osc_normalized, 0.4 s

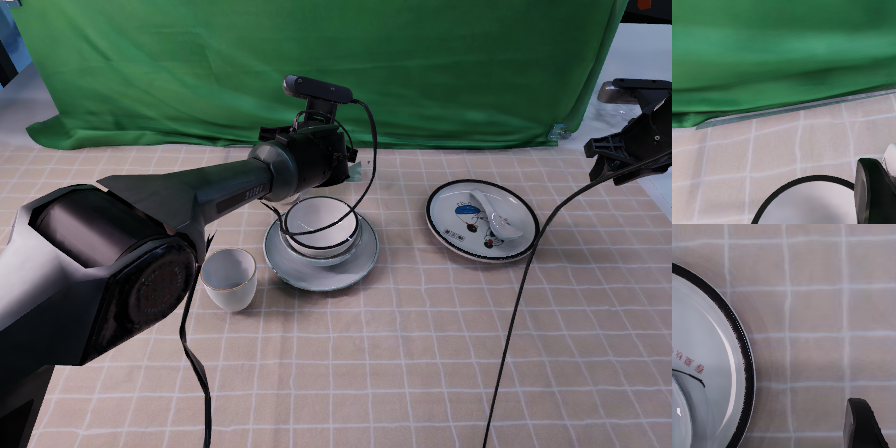R 503 -390 120, 33 0 -94, -1 -100 -1, 29. L 572 74 114, 84 15 -53, 1 -97 -26, 6. Camera 14 31 518, 68 -2 -73, 1 -100 3

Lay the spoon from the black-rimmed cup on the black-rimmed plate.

[0.001, 0.002, -0.001, 0.000, 0.000, 0.000, 0.41, -0.007, 0.007, 0.169, 0.000, -0.005, -0.002, 1.00]
